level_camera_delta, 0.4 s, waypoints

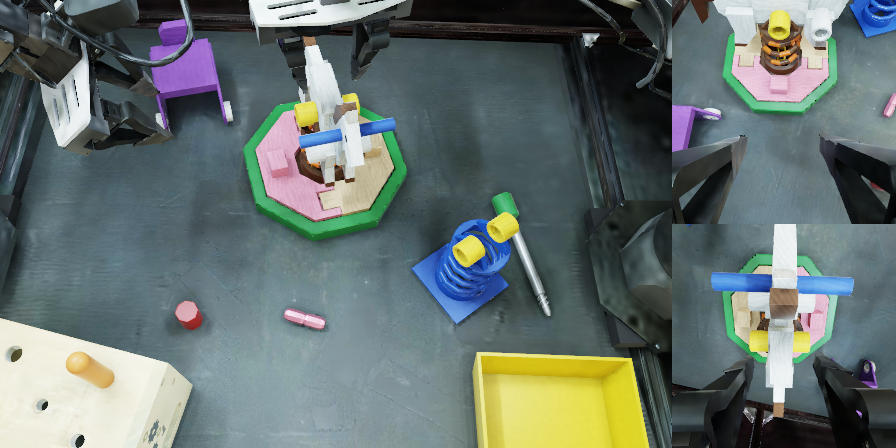R 15 483 411, -2 100 0, -96 -2 -29, 50. L -167 491 364, 62 76 20, 31 -1 -95, 50. Camera 699, 4 90 44, 100 -5 0

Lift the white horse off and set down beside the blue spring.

R499502510502505498501 L500500500500500500501
